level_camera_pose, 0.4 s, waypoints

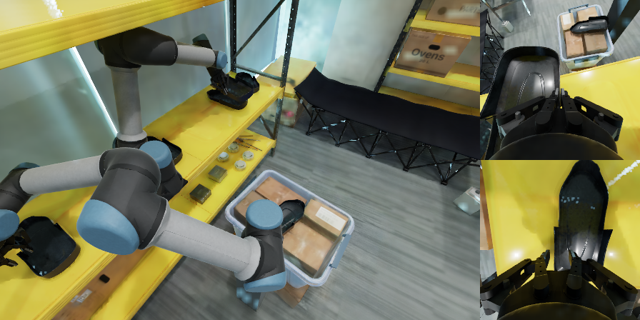R -727 752 281, 0 100 6, 51 -5 86, 40. L -83 649 1158, 42 87 -24, -71 15 -69, 4. Camera 848, 0 72 69, 100 0 0
R318688320500600506551495586040 L479662540542587476429515431004

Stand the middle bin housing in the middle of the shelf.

R322685321500600506550494586040 L480662540542587476429515431000
